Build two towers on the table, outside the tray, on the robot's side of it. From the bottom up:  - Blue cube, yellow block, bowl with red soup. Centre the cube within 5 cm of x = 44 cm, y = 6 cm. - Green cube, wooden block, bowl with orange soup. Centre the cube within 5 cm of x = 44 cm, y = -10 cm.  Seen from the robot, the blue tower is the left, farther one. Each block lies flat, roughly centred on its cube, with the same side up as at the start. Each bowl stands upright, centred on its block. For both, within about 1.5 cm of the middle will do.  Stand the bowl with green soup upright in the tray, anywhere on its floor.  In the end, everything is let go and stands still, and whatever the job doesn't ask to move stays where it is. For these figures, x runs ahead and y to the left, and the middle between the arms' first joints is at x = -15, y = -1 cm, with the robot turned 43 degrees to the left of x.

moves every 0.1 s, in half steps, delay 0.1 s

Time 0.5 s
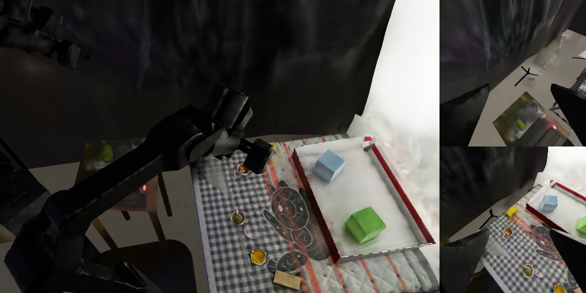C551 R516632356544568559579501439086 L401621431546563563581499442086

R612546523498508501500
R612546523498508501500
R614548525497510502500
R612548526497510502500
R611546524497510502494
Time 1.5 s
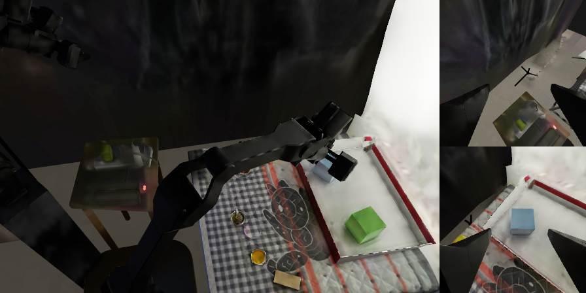C551 R570659368549572549569502428080 L401621431546563563581499442086

R548554521
R529550518
R513528510
R505508504
hold
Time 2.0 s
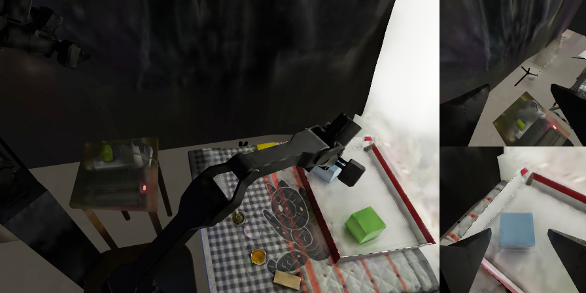C551 R579671372549573547568502427080 L401621431546563563581499442086

R502496499
hold
hold
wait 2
R507522510497502502500
R513544520495504504500
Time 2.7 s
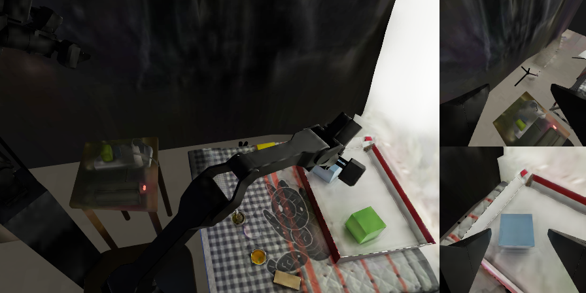C551 R580670373549573547568502427080 L401621431546563563581499442086

R518556521
R519560518
R515544514
R510530510
R505512506501500502463
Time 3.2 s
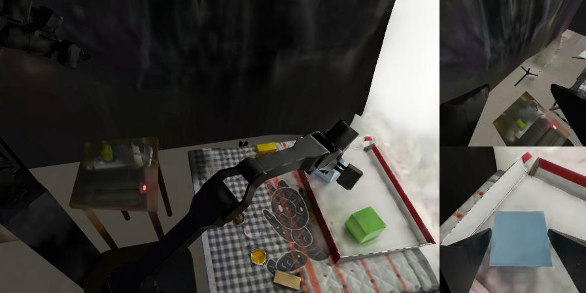C551 R583683377549575545567501426080 L401621431546563563581499442086

R501502502500500500463
R500502500500500500478
R500502500500500500494
R500500500500500500494
R500500500500500500494
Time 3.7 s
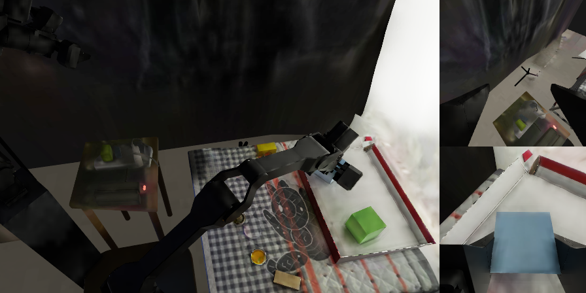C551 R584684377549575545567501426050 L401621431546563563581499442086

R494478499500500500504
R488456497
R483432498502500499490
R482416496
R488448497502500499504
R496484498
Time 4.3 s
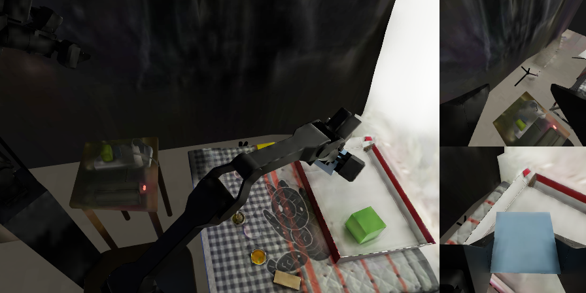C551 R581670377549574546567502426050 L401621431546563563581499442086

R498504501
R500504500
hold
hold
R478500494
R458498487500498500500
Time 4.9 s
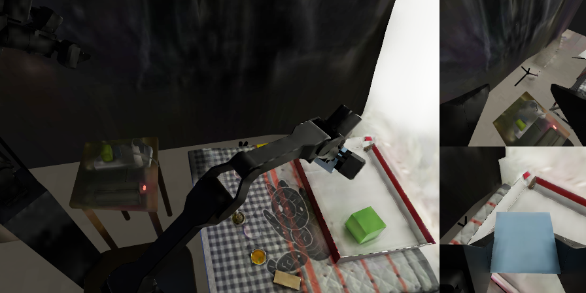C551 R580670376549574546567502426050 L401621431546563563581499442086

R428496477498494501500
R408492467498490501500
R394496465498488501500
R390500463500486500500
R398520467498488501500
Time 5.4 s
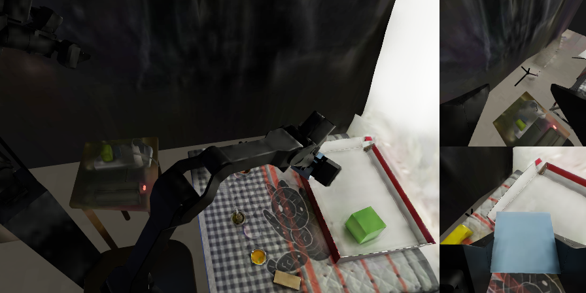C551 R559668369545575548572502430050 L401621431546563563581499442086

R407538470498488501500
R440556480498492501500
R467566490
R490556497
R499544498
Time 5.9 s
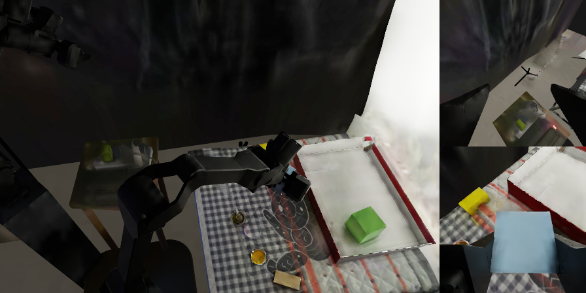C551 R543678364541576551576502436050 L401621431546563563581499442086

R500528500
R500518500
R500508500500500500530
R500504500500500500530
R500502500500500500519
